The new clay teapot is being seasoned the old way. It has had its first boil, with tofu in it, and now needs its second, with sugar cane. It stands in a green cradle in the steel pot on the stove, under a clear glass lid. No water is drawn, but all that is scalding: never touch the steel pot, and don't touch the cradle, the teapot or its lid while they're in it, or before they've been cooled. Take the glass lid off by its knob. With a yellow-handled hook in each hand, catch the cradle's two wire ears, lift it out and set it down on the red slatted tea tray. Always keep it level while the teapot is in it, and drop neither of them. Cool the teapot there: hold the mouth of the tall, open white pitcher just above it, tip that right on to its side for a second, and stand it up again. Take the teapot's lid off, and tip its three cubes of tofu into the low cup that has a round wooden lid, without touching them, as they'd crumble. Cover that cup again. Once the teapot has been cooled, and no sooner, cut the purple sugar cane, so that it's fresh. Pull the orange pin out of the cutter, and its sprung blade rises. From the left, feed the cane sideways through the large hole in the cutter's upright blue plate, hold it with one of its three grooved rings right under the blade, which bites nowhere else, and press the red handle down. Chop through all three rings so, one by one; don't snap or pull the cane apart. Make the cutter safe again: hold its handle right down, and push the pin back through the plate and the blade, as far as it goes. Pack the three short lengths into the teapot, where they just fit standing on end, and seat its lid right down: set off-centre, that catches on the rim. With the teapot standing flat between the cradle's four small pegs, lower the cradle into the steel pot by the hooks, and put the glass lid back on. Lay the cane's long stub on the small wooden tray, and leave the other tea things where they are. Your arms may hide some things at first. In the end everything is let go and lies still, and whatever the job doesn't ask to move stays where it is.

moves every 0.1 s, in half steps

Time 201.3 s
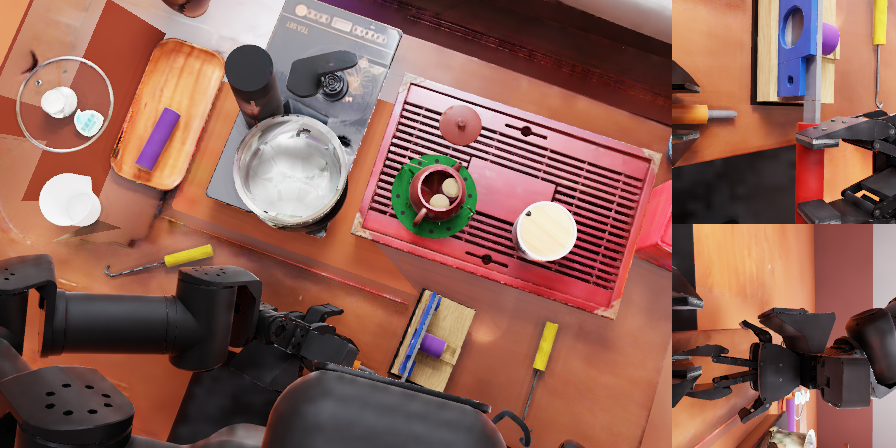C581 R517791228411524539541501591042e606716177 L507811243559577474459501409029e405717252

L498502498498500500470
L498500500500500500485
L498500500500500500485
L498500500500500500485
L500486502
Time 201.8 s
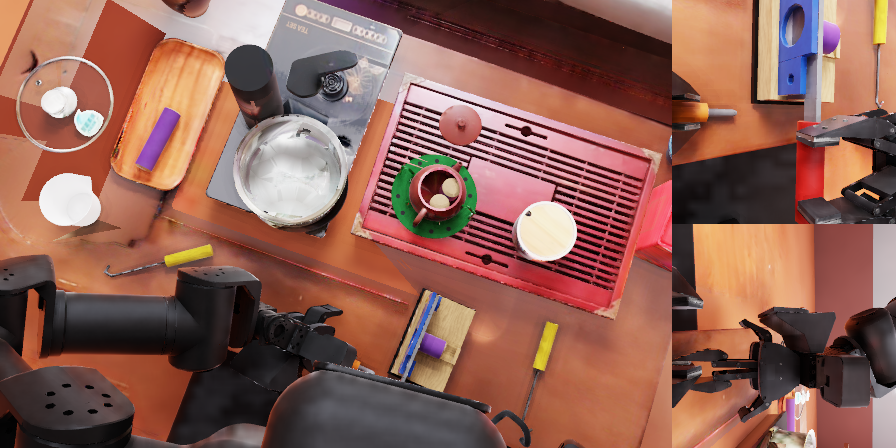C581 R517791228411524539541501591042e606716177 L506811243559577474459500409015e405717252

L500474502
L508466507
L513464513
L522462524
